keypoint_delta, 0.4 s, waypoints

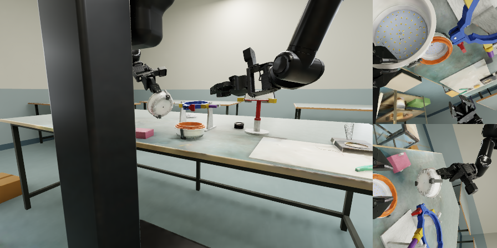R 122 7 773, -75 24 62, 67 26 70, 39. L -144 8 957, 55 58 -60, 12 -77 -63, 8. Camera 212, 0 18 98, 100 0 0

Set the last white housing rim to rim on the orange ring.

R466517508498464507502479510 L533494481539416500545411477
